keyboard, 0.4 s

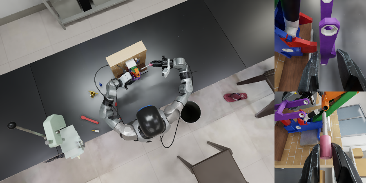R 84 939 387, -99 14 4, -13 -97 22, 16. L -38 1040 316, 73 56 38, 47 -1 -88, 23. Camera 1189, -1 98 22, 100 1 0

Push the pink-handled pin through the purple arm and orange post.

R> x16 L> s1 x12
